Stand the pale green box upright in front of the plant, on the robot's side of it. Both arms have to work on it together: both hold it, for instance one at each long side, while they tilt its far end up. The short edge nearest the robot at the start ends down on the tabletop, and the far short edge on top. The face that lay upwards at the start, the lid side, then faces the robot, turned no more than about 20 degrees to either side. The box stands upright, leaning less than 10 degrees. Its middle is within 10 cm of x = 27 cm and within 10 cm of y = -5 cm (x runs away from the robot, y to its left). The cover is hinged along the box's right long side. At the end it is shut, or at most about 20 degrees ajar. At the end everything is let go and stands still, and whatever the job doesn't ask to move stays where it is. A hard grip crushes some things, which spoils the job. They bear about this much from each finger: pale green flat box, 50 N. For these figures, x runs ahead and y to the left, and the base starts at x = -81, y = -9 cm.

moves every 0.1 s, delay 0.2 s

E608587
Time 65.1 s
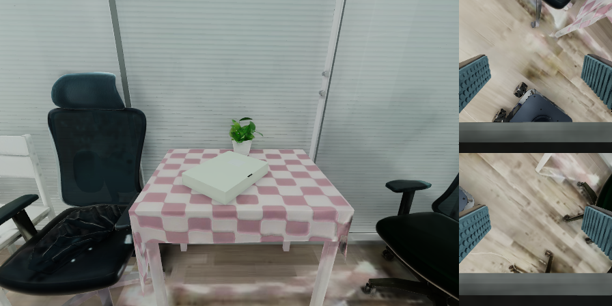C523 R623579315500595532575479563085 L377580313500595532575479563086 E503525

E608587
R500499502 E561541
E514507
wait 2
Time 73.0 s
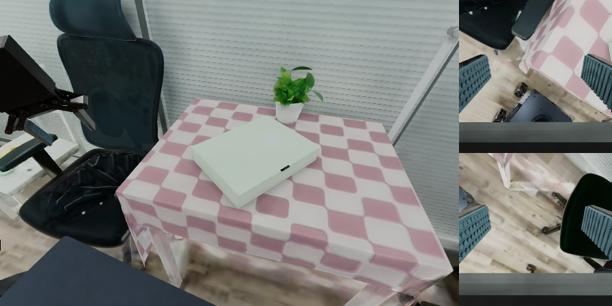C540 R647572263511595530593479531085 L417573352512595530593479531086 E521540

B519496497
B519496497
B519496497
B519497496
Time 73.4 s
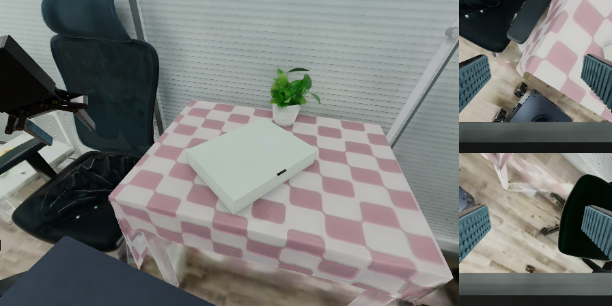C540 R644574262511595530593479531085 L414574351512595530593479531086 E521540

B519497497
B519497497
B519497497
B519497497
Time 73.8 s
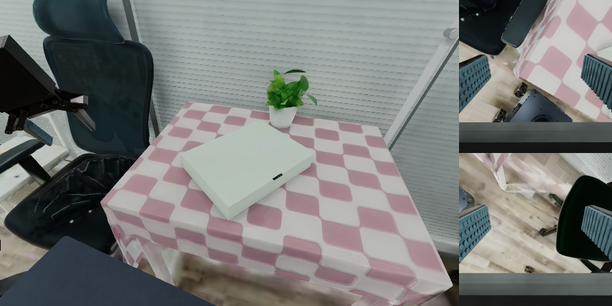C540 R643576263511595530593479531085 L414576351512595530593479531086 E521540

B519496497
B518496497
B518496497
B518497496
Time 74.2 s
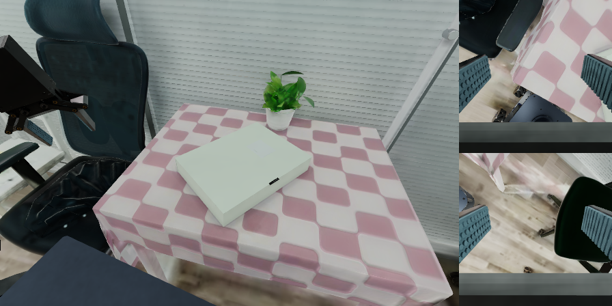C540 R642570266511595529593479531085 L412571356512595530593479530086 E521540

B519497497
B519497497
B519497497
B519497497
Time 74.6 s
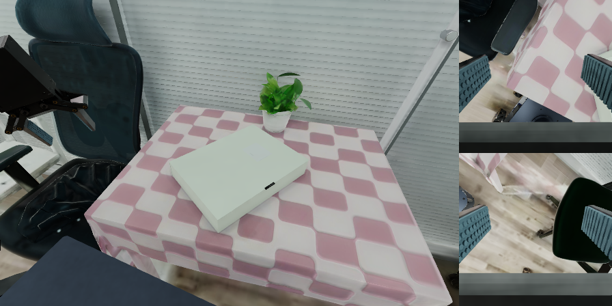C540 R642573267511595530593479531085 L412574356512595530593479531086 E521540

B519497497
B514497497
B509498498
hold
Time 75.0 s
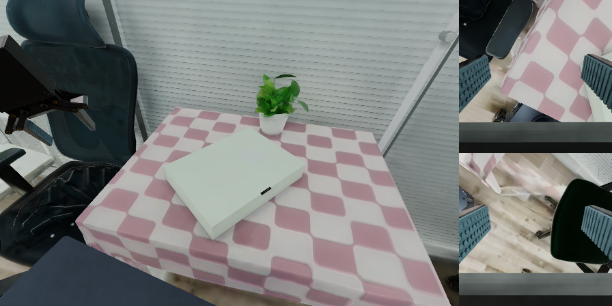C540 R642575265511595530593479531085 L413575355512595530593479531086 E521540

hold
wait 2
R495500502 L503500502499496499500
R491500505 L505500504498493497500
R482500511500498500500 L511500507497486495500
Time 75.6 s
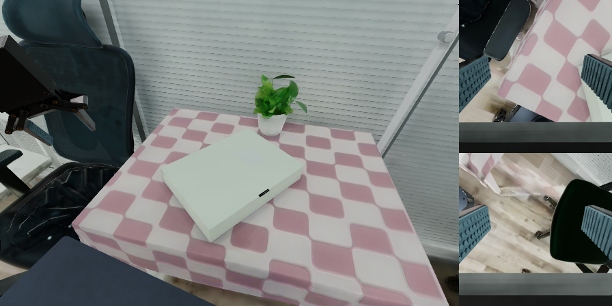C540 R642574265511595530593479531085 L412575354512595529592479532086 E521540

R472500516500497501500 L516501510495478493500
R464502520500496501500 L520501513493473491500
R459502524500495501500 L523502516492468490500
R454503526501495500500 L526503517491465490500
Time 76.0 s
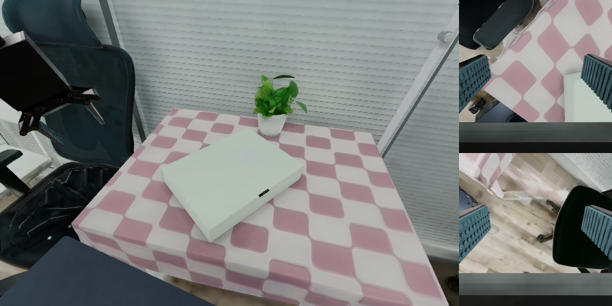C540 R633574271510595530592480532085 L417575358512596527577474558086 E521540

R452504527501495500500 L527503517490464489500
R451504527500494501500 L528504518490463490500
R451505527500495501500 L528505519490463491500
R451507528500495500500 L528506518490463491500
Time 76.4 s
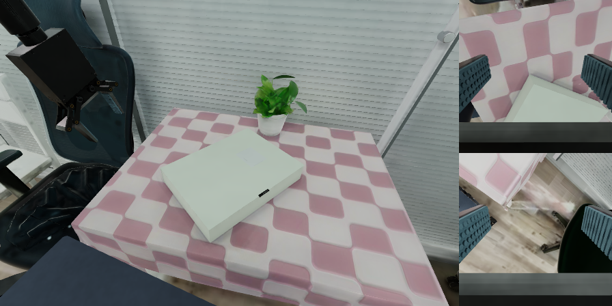C540 R613575282507594532590480539085 L429576366515597521528475593086 E521540

R451507528501495500500 L527507517489462492500
R451508527501495501500 L527507517488463493500
R452509526500495501500 L527508518489463493500
R452510526500495500500 L527509518489462494500
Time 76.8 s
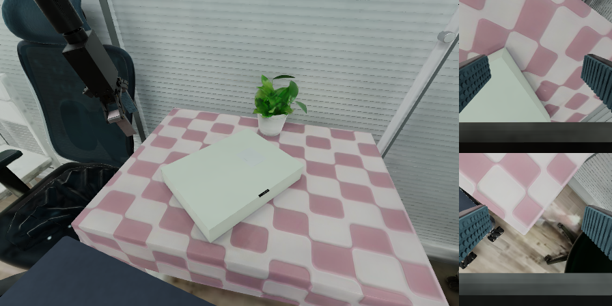C540 R592578295503594534588481544085 L440579374517597515468491594086 E521540

R451511527501495500500 L527509517488463494500
R452511527501495501500 L527510516488463495500
R452512526500495501500 L527511517488463496500
R452513526500495501500 L527512516487463496500
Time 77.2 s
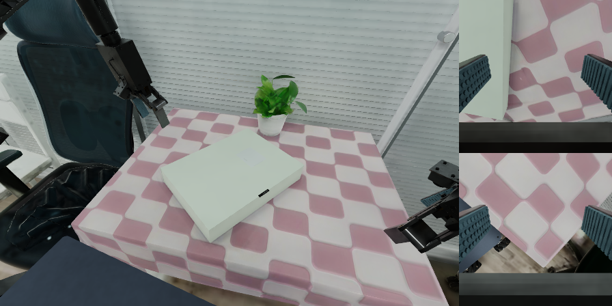C540 R571582306499594535585482550085 L452583382520598508420511558086 E521540

R452514526501495501500 L526512516487463496500
R454514525501495500500 L525511516488465498500
R457514523501495500500 L524512515488466499500
R461513521501496501500 L522511513489470499500
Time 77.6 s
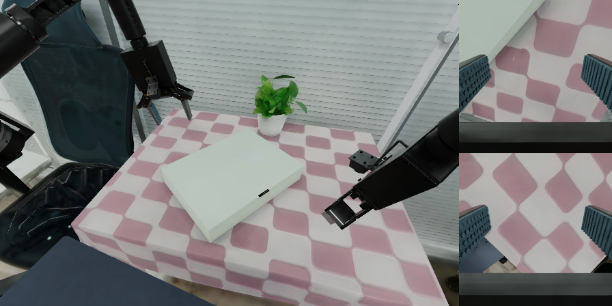C540 R550587318495593536581483556085 L463588389522597502403522500086 E521540

R465512519500497501500 L520510512490473499500
R471510515500498500500 L516509509492478499500
R476509512501498500500 L513508507494482500500
R484506508 L509505505495488500500
